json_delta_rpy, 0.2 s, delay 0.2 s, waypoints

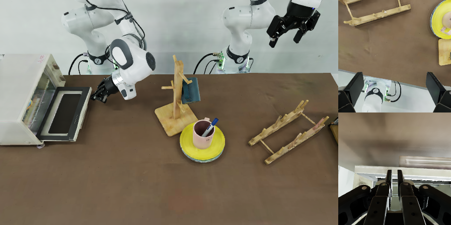R 373 -349 75, -2 -78 -62, 100 -2 -2, 10. L 437 361 403, 0 0 -100, 25 -97 0, 87. Camera 1066 -35 892, -59 2 -81, 3 100 1

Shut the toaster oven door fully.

{"right": {"position": {"x": -21.5, "y": 5.2, "z": -22.3}, "rotation": {"roll": 5.0, "pitch": -1.1, "yaw": -0.4}}, "left": {"position": {"x": 0.1, "y": 0.4, "z": 0.2}, "rotation": {"roll": -0.1, "pitch": -0.2, "yaw": 0.4}}}
